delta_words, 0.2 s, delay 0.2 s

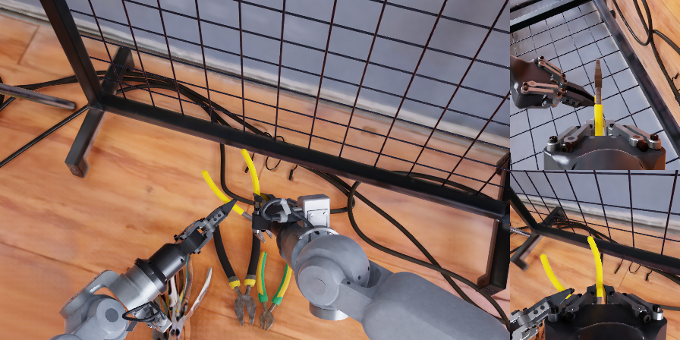R 6 1018 399, -32 70 64, 95 25 21, 9. L -41 1018 385, 71 3 71, -28 93 24, 12. Camera 1254, 0 92 40, 100 0 0

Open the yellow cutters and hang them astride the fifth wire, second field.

R right 9 down 2 away 1 tipnear 4 cw 12 tipleft 3 close 9 L tipaway 0 close 12
